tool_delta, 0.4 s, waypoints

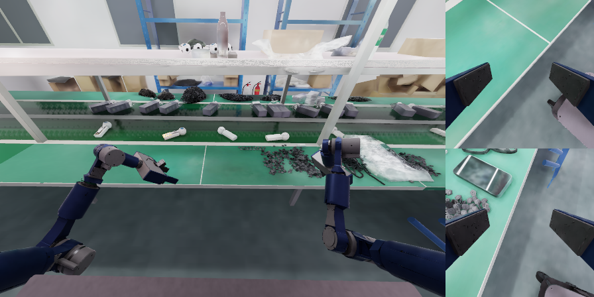R 527 556 476, 55 81 19, 32 0 -95, 86. L -251 556 506, 44 80 40, 67 1 -75, 86. Base. Camera 636, 1 61 79, 100 -1 0

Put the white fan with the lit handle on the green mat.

R505497499493500510500 L508497501494499508500 B500500500
